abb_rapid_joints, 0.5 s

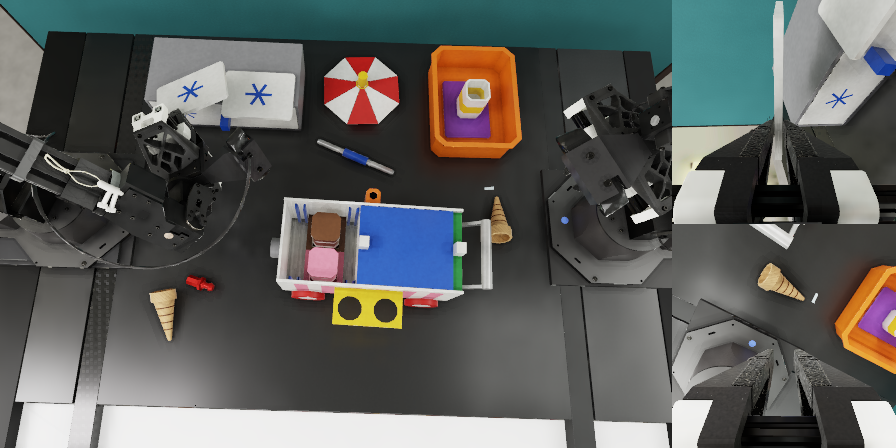R joints 1 -42 35 -1 89 -29, 0 -296 232, 0 17 -98, 86 50 9, 17. L joints -17 1 43 53 97 -66, 104 249 161, 91 23 -34, -26 -31 -91, 6. Camera -219 13 791, 26 0 -97, 3 -100 1
T_ROB_R: MoveAbsJ [1.1,-42.2,34.6,-0.6,88.7,-29.1], vmax, fine, tool0;
T_ROB_R: g_MoveTo 17.0;
T_ROB_L: MoveAbsJ [-17.5,0.9,43.4,53.3,97.2,-65.5], vmax, fine, tool0;
T_ROB_L: g_MoveTo 5.5;

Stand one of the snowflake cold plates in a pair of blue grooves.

T_ROB_R: g_MoveTo 17.1;
T_ROB_L: MoveAbsJ [-16.8,4.0,23.0,44.4,103.0,-63.7], vmax, fine, tool0;
T_ROB_L: g_MoveTo 0.0;
